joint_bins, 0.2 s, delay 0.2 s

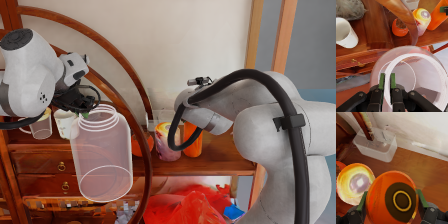R joints 26 -16 -14 -143 30 171 -38, 586 -192 167, 66 28 -70, 39 -92 0, 75. L joints -6 -64 -11 -144 -13 116 2, 323 160 336, 56 -17 -81, -22 -97 5, 8. Camera -520 -84 802, 88 -1 -48, -1 -100 0

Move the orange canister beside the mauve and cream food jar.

128 128 128 128 129 128 127 255 128 128 128 128 128 128 128 0
